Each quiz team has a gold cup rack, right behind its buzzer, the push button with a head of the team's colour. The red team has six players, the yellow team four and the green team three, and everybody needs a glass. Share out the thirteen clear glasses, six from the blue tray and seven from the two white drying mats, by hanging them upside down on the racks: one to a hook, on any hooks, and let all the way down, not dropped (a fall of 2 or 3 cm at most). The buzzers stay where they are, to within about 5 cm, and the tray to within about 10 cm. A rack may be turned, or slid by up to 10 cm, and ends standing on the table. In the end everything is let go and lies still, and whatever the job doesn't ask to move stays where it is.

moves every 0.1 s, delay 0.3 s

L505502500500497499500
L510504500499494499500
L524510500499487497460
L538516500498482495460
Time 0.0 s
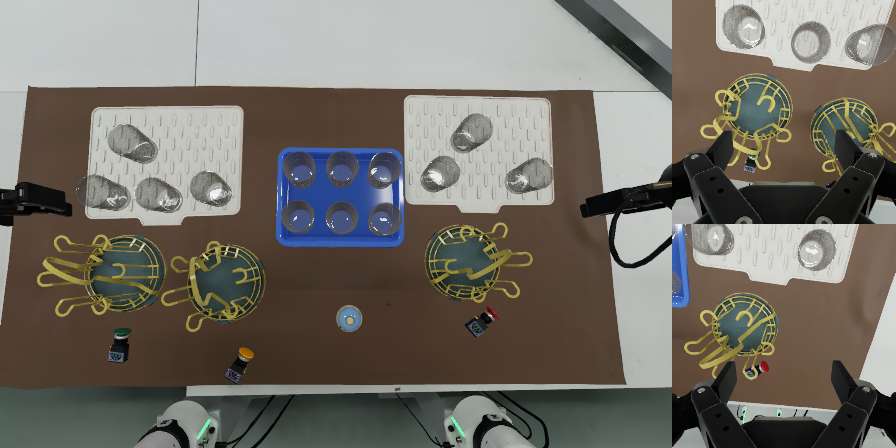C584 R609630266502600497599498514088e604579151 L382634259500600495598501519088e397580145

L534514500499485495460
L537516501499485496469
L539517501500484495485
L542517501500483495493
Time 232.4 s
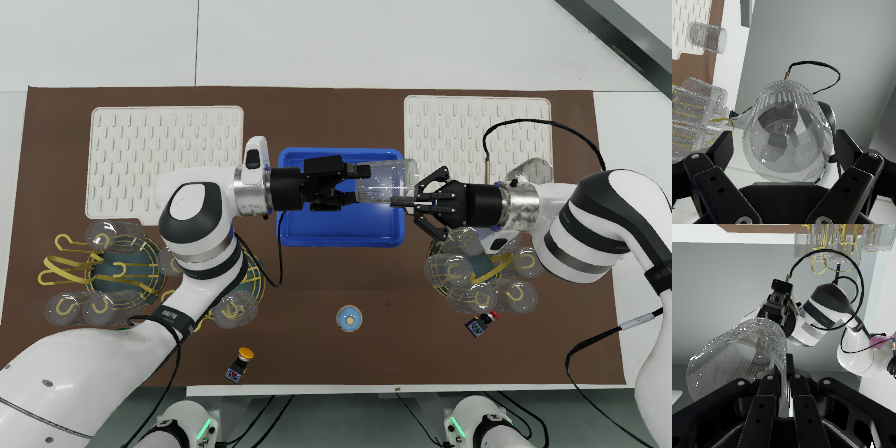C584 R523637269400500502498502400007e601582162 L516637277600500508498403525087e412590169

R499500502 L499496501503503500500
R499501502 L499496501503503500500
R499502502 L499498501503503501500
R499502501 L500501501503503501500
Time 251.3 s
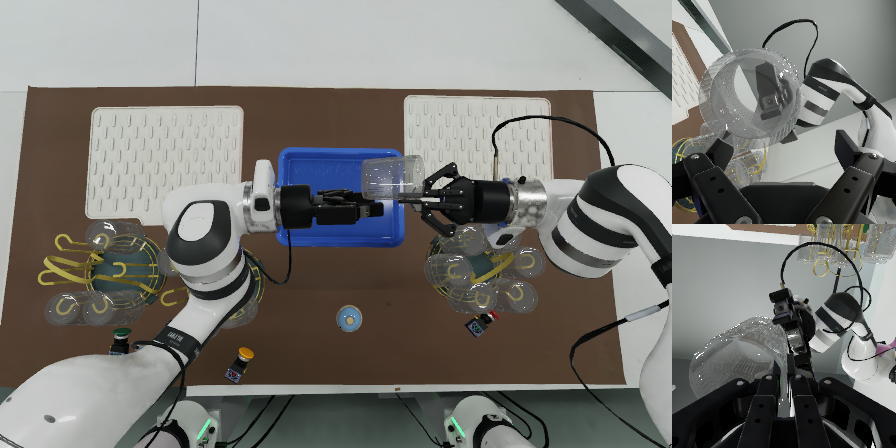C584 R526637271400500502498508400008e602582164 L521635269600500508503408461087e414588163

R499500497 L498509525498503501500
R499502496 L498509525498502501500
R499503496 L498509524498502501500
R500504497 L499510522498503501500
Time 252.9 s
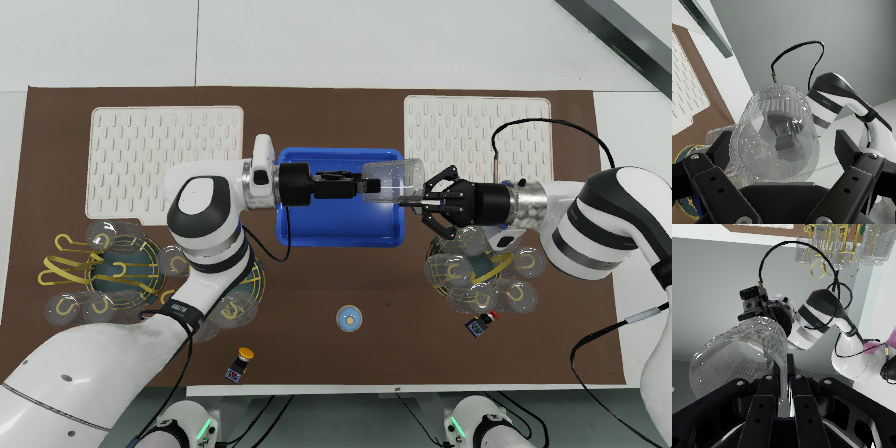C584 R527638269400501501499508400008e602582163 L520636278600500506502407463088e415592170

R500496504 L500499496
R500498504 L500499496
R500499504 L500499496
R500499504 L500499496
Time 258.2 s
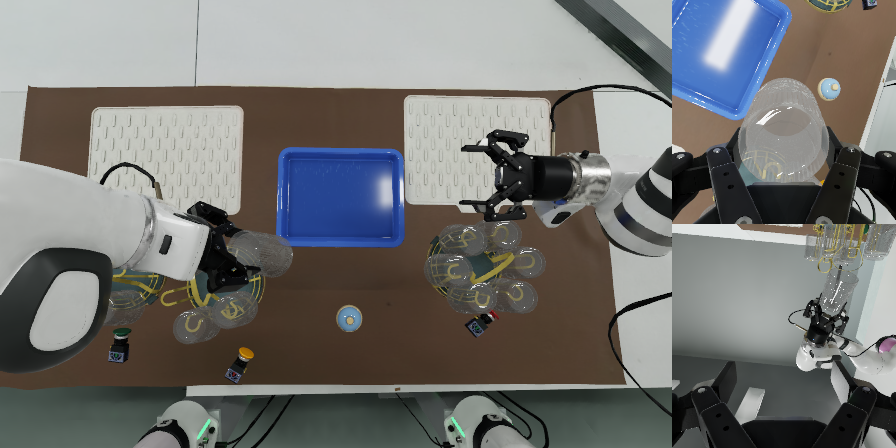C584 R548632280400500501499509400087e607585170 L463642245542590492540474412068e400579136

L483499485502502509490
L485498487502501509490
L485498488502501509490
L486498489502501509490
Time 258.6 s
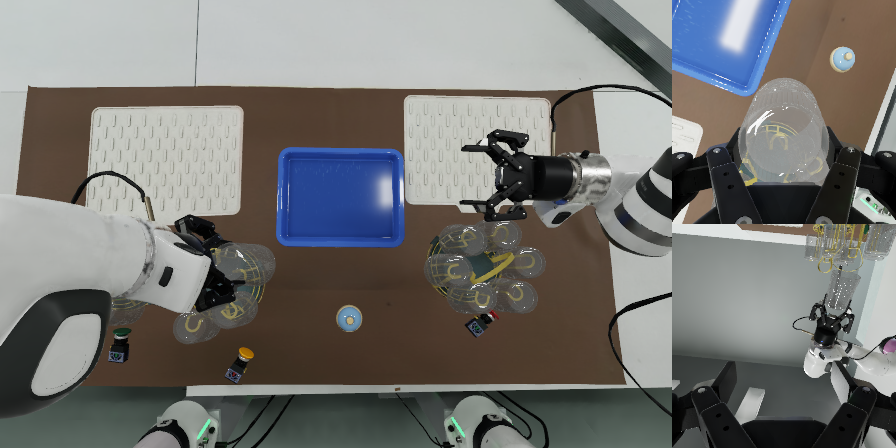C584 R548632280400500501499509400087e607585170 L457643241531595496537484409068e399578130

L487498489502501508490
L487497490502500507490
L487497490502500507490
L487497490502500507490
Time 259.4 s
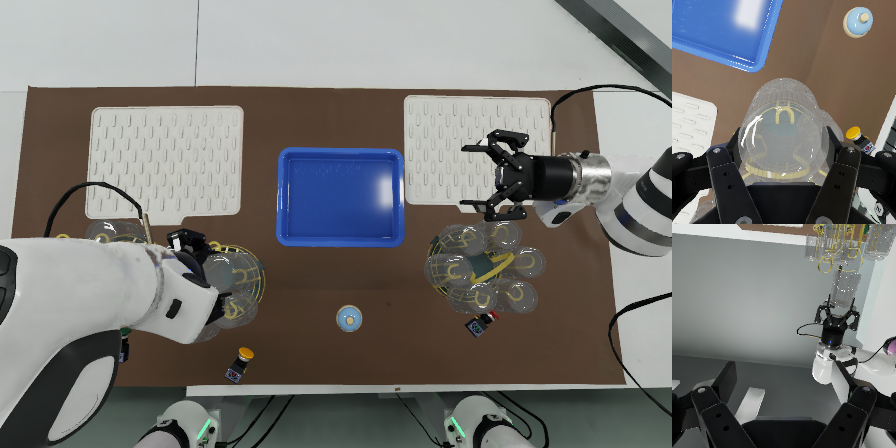C584 R548632280400500501499509400087e607585170 L452643236515599501532496405068e398578124

L495497497499497501490
L495497497499497501490
L496497498
L497498499
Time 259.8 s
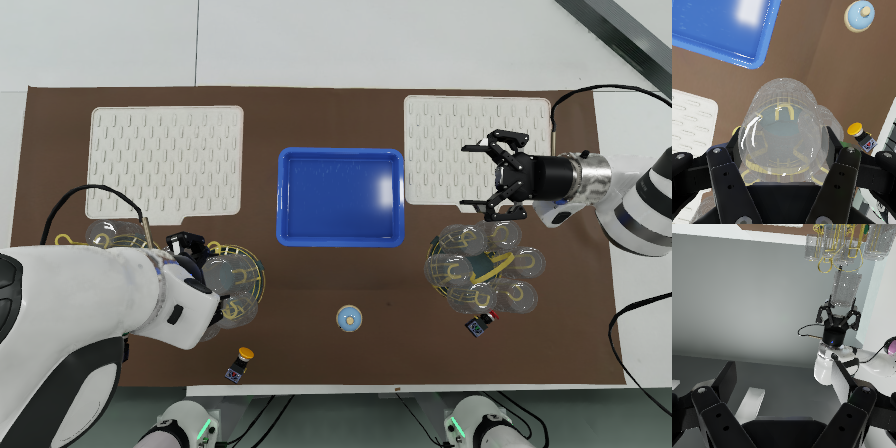C584 R548632280400500501499509400087e607585170 L451643235513599502531498405068e398578123

hold
hold
hold
hold
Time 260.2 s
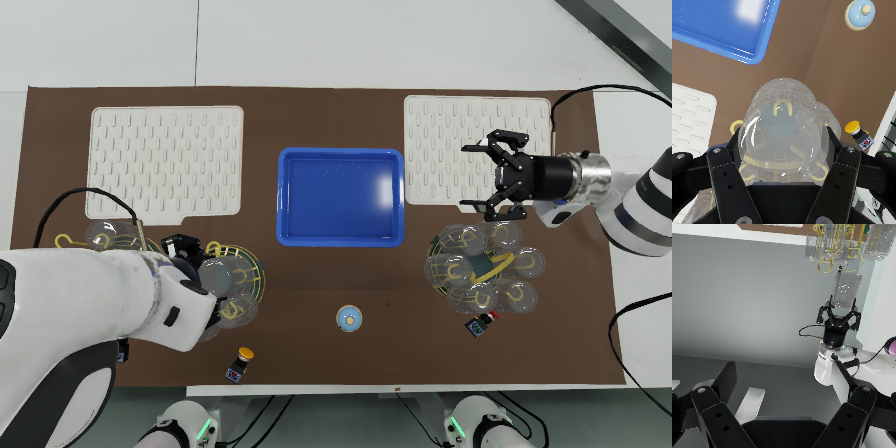C584 R548632280400500501499509400087e607585170 L450643235512599501533497406068e398578122

L503501501500500504490
L504502501499500507490
L508502501499500510490
L512502503499501511490
L512506506499501508490
L511511508499501504490
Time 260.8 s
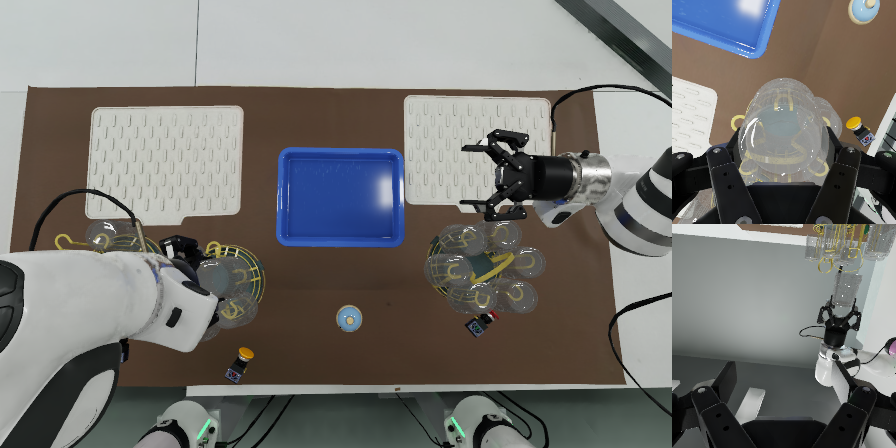C584 R548632280400500501499509400087e607585170 L448643234508600501534499406068e398578122

L509520509
L507526509
L507532508
L506536508
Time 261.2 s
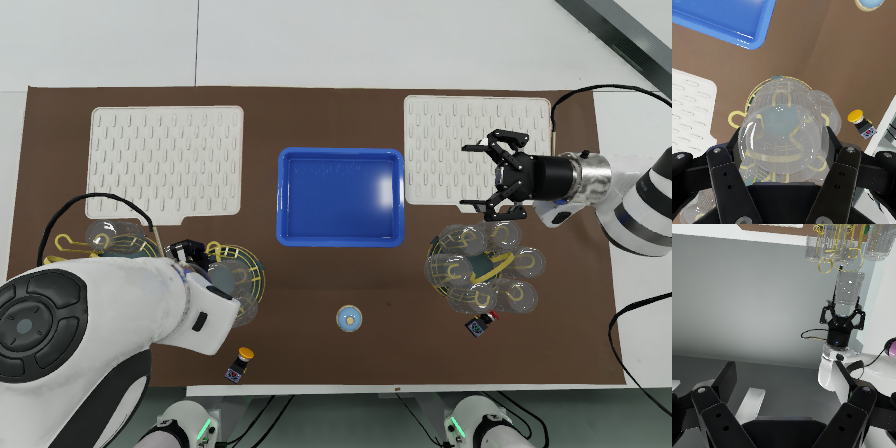C584 R548632280400500501499509400087e607585170 L450645233500600501534501406068e399578124

L506537506
L506536506
L506535505
L506535505
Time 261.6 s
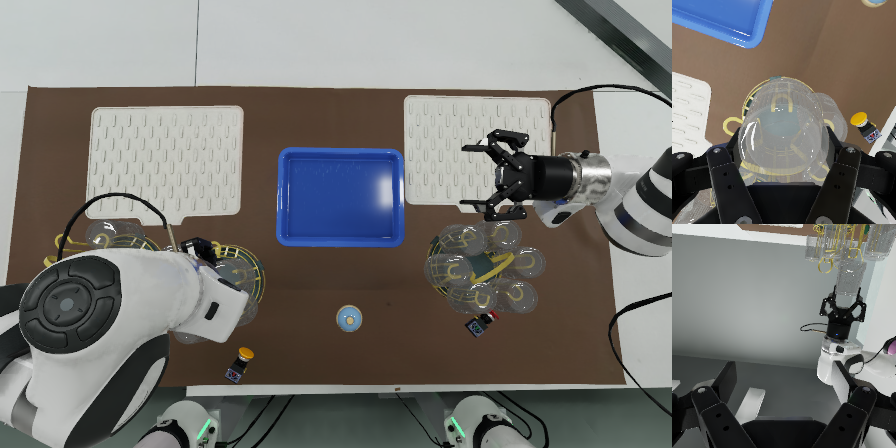C584 R548632280400500501499509400087e607585170 L450653234500600499534499406068e400578126

L507537505
L507540505
L508542504
L508542504
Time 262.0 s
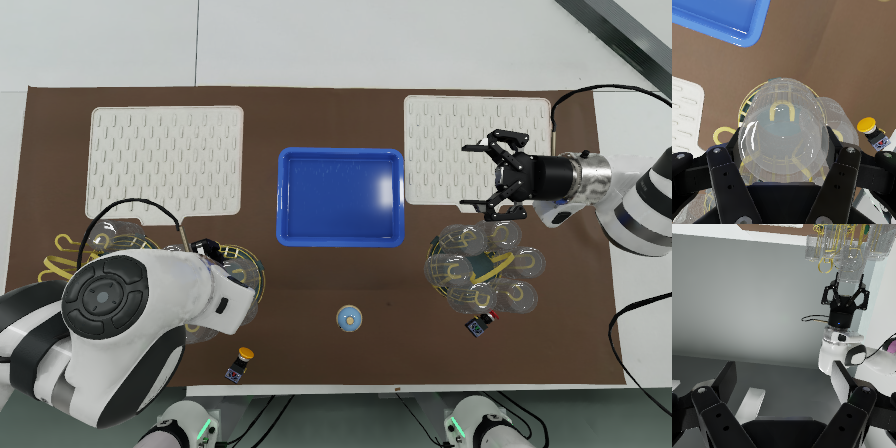C584 R548632280400500501499509400087e607585170 L450662234500600499534499406068e400578127

L508539504
L508536504
L507528504
L507522504
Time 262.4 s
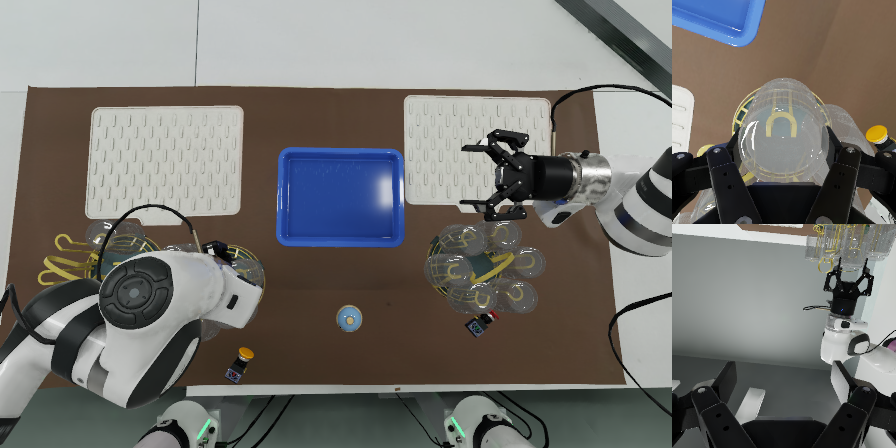C584 R548632280400500501499509400087e607585170 L450673234500600499534499406068e401578128

L506514505501500500514
L506509505501500500512
L506506505501500500512
L506505505501500500509
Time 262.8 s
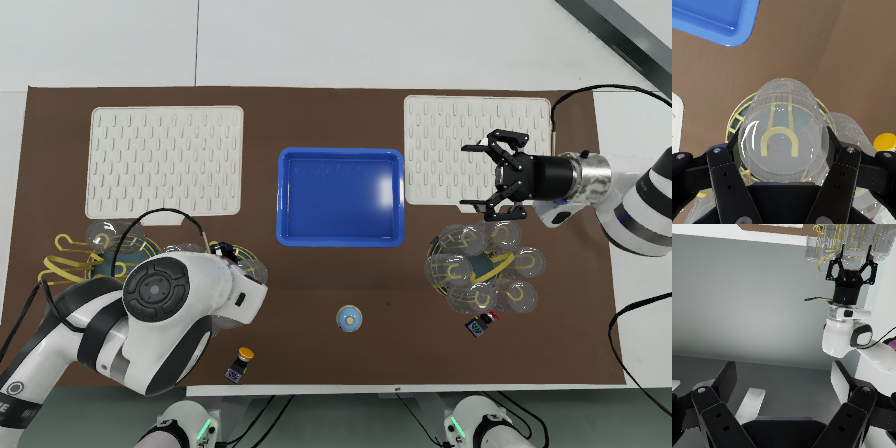C584 R548632280400500501499509400087e607585170 L451680233500600499534499406068e402578131

L506505504
L505506504
L504506503
L503505502
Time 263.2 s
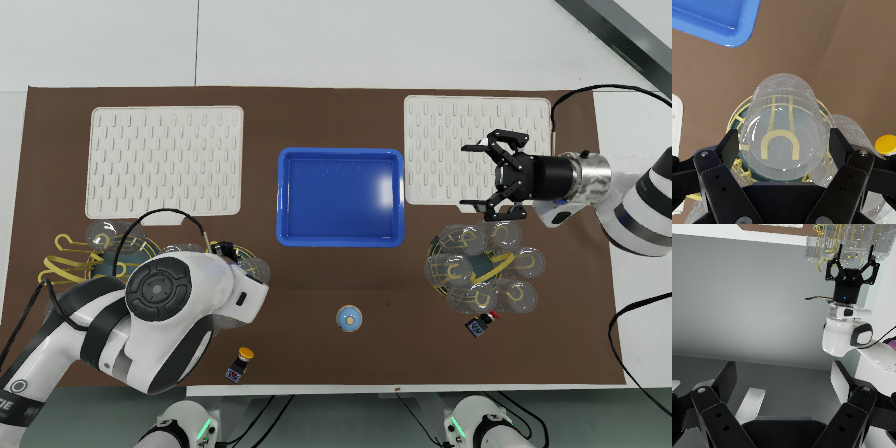C584 R548632280400500501499509400087e607585170 L451681234500600500534500406080e402578131

L502503501
hold
hold
L500497501
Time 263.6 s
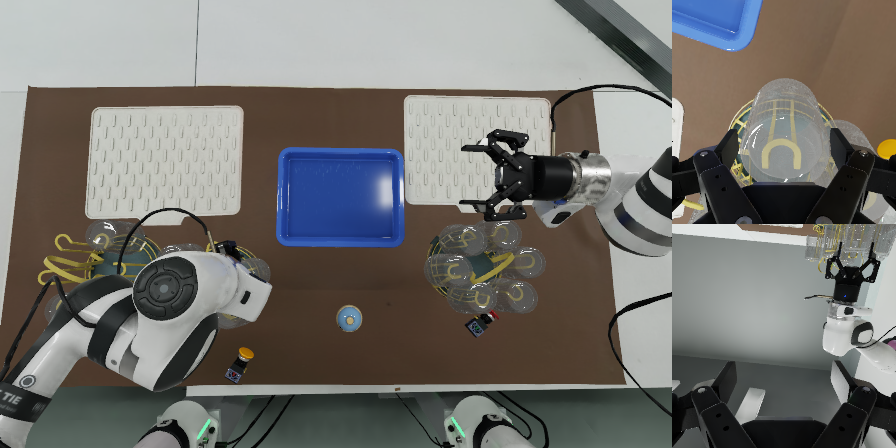C584 R548632280400500501499509400087e607585170 L452682234500600500534500406080e403578132

L500497501
L500495501
L499494500
L499488499
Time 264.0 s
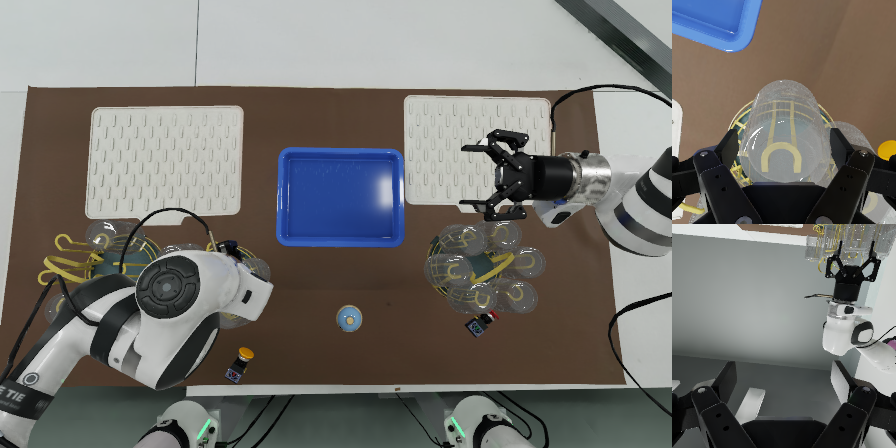C584 R548632280400500501499509400087e607585170 L452683235500600500534500406080e403578133

L498482498
L498472496
L497463495
L496457494
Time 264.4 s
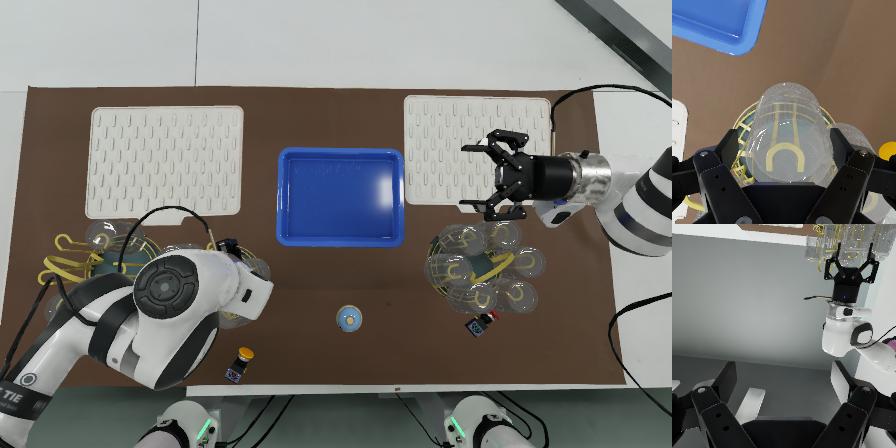C584 R548632280400500501499509400087e607585170 L453681236500600501534501406080e403578133

L495453493
L493452498500500499500
L492451503500500497500
L487451517499500493508
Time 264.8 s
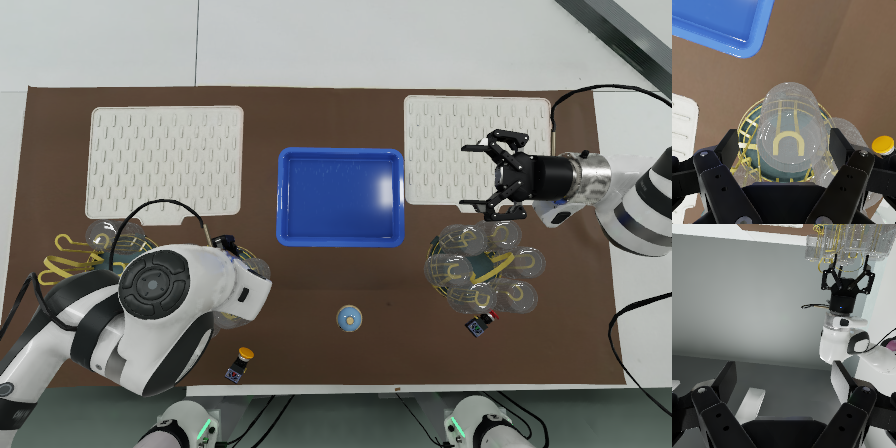C584 R548632280400500501499509400087e607585170 L453672237500600501534501406080e402578131

L483451528499501489508
L480453542498502486507
L481455551497503483500
L486465552497503483500
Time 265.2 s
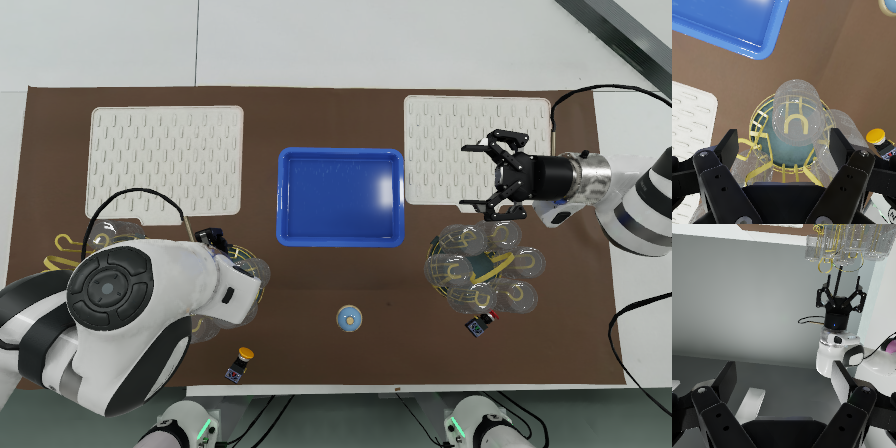C584 R548632280400500501499509400087e607585170 L452658240502600504535503406084e401578130

L491473550496503485500
L495480544496504486500
L500485531497504489500
L501486526497504490500
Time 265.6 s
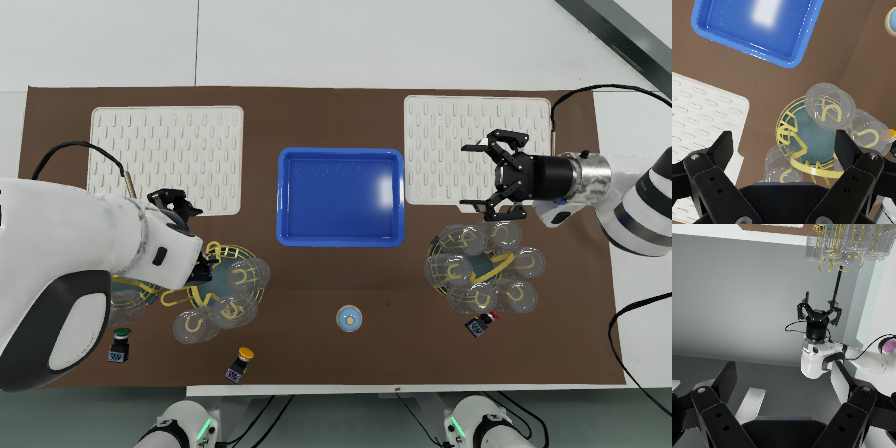C584 R548632280400500502498509400087e607585170 L443644254515599506536500407087e400578135

L501485520498504490500
L501484517498504490500
L499485515498504490500
L499487512498504491500
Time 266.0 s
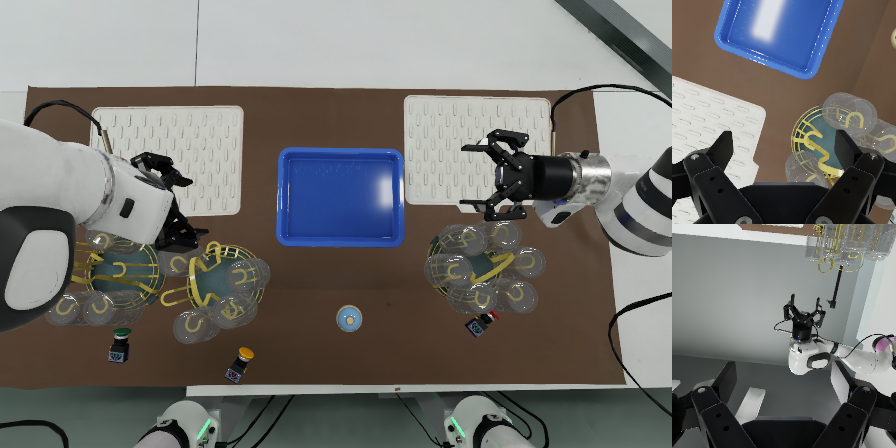C584 R548632280400500502498509400087e607585170 L441641265521598505536498407087e402580144

L500489510498504492500
L502491508498504492500
L503491507499504492500
L502491507499504492500
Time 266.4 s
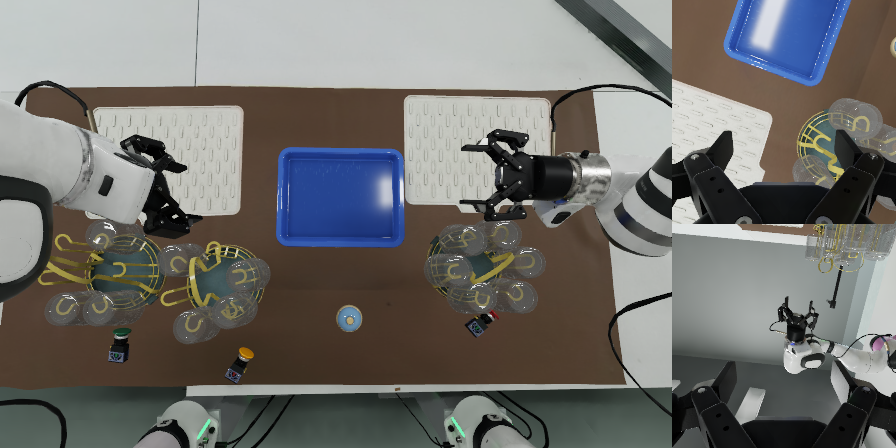C584 R548632280400500502498509400087e607585170 L439638270526596505536496407087e402581149

L501491506499504492500
L501492504499504493500
L502493502498504494500
L503494500498504494500
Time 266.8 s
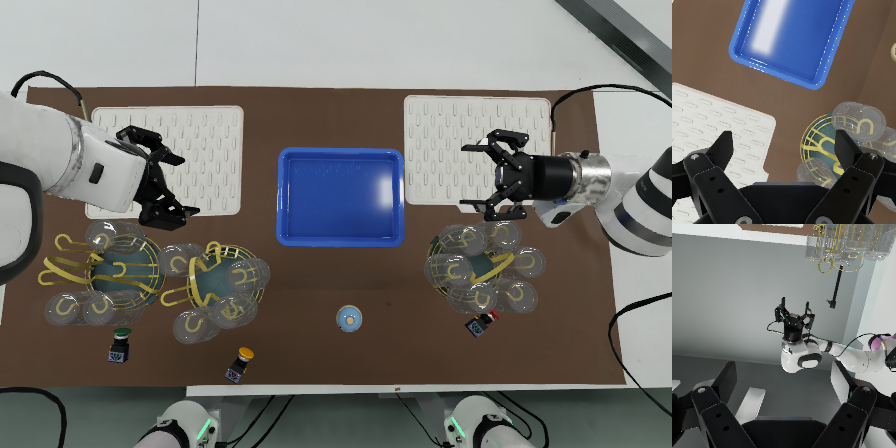C584 R548632280400500502498509400087e607585170 L439637273528596506535495407087e402582151

L504494499499504494500
L504494499499504494500
L504494498499504494500
L502495498499503495500
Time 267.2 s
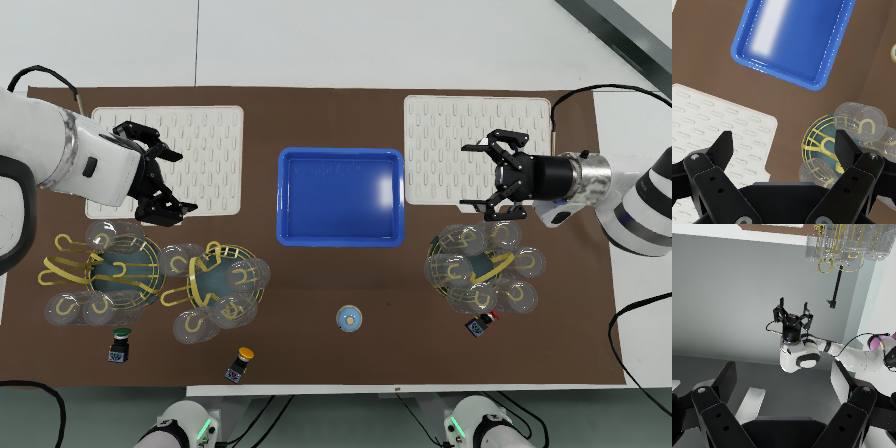C584 R548632280400500502498509400087e607585170 L438636274529596505535495407087e402582152

L501497499499502497500
hold
hold
hold
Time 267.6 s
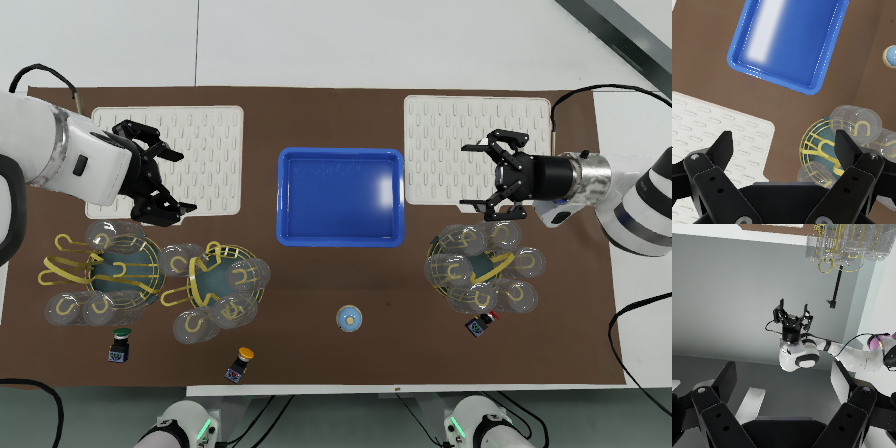C584 R548632280400500502498509400087e607585170 L439635274533594504532493406087e402582153

hold
hold
hold
hold
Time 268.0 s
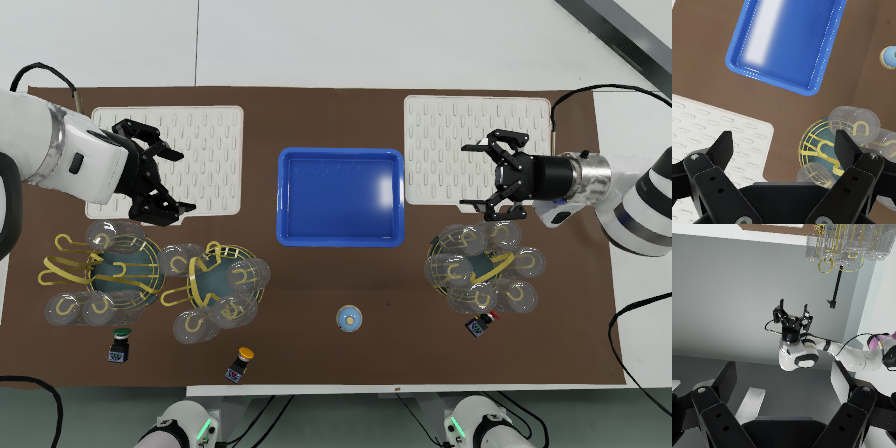C584 R548632280400500502498509400087e607585170 L439635274534594503532492406087e402582153

hold
hold
hold
hold
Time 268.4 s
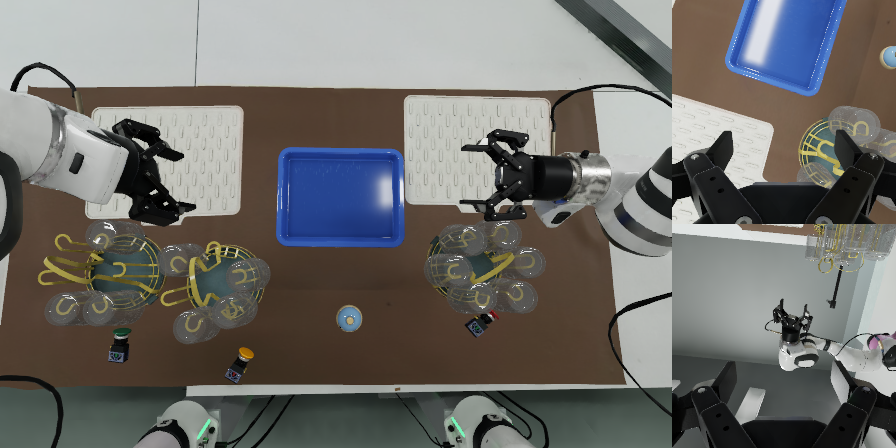C584 R548632280400500502498509400087e607585170 L439635274534594503532492406087e402582153

hold
hold
hold
hold
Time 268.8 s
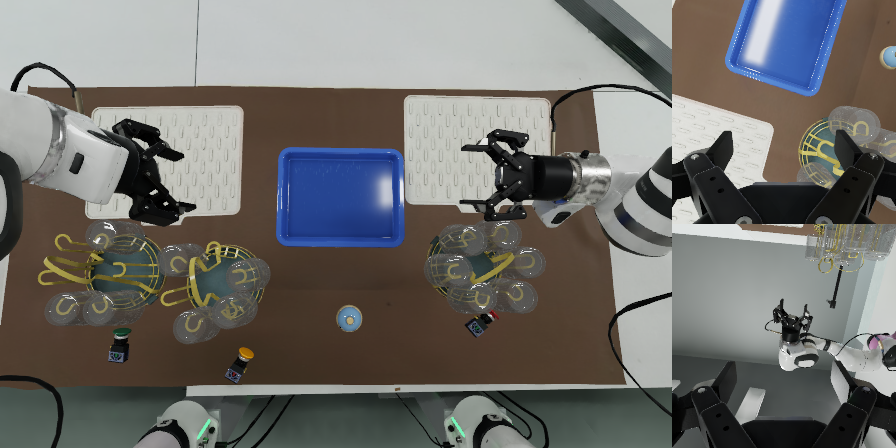C584 R548632280400500502498509400087e607585170 L439635274534594503532492405087e402582153

hold
hold
hold
hold
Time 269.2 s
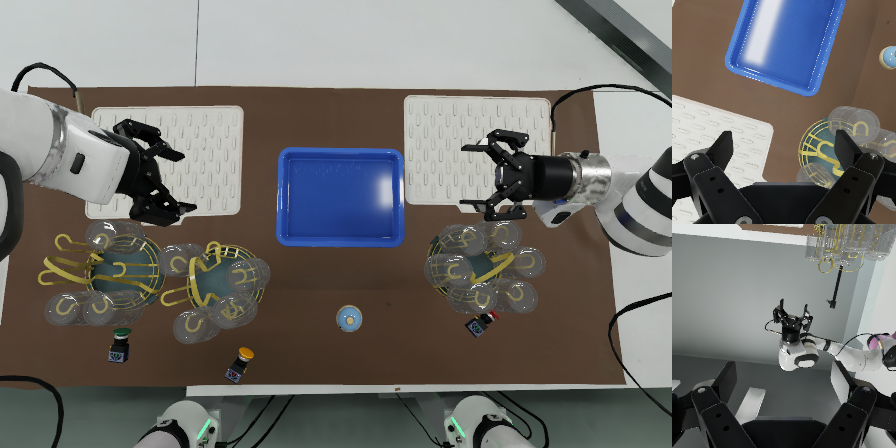C584 R548632280400500502498509400087e607585170 L439635274534594503531492405087e402582153

done
